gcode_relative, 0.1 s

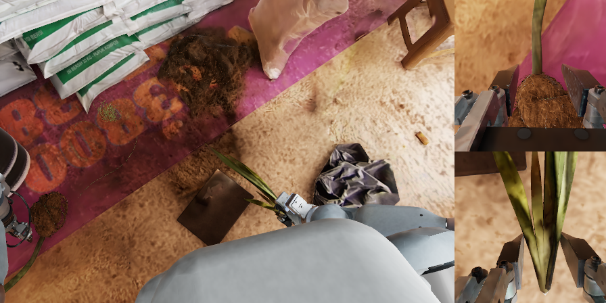R 171 -176 71, 27 21 -94, 62 -79 0, 36. L 258 629 143, -32 18 -93, 52 85 -1, 42. Camera 110 21 1199, 25 -6 -97, -23 -97 0

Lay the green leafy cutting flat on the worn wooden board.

T1 G91 G1 X-2.2 Y7.8 Z-0.4 A-0.3 B-0.3 C1.4 S0.0
T2 G91 G1 X0.0 Y0.0 Z0.0 A0.0 B0.0 C0.0 S42.0
